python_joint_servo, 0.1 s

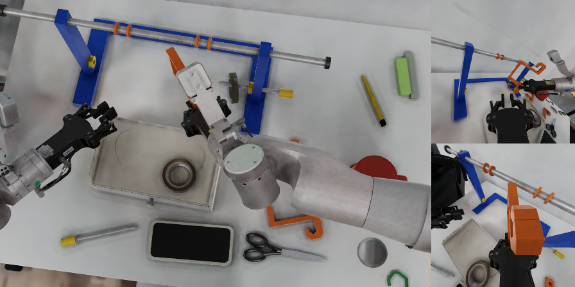R joints 66 22 -89 -105 95 26 -52, 450 91 137, 62 44 -65, 61 -79 5, 14. L joints -14 91 61 -113 -99 -25 -22, 407 247 163, 77 -61 -18, -48 -74 48, 18. Camera 129 14 1100, 25 3 -97, 13 -99 0
right.servo_j([1.145, 0.381, -1.555, -1.830, 1.658, 0.460, -0.914])
right.gripper.move(0.014)
left.servo_j([-0.252, 1.588, 1.073, -1.977, -1.721, -0.445, -0.381])
left.gripper.move(0.018)

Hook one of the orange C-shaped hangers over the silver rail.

right.servo_j([1.096, 0.356, -1.574, -1.760, 1.623, 0.437, -0.890])
right.gripper.move(0.000)
left.servo_j([-0.252, 1.589, 1.073, -1.978, -1.721, -0.444, -0.381])
left.gripper.move(0.017)
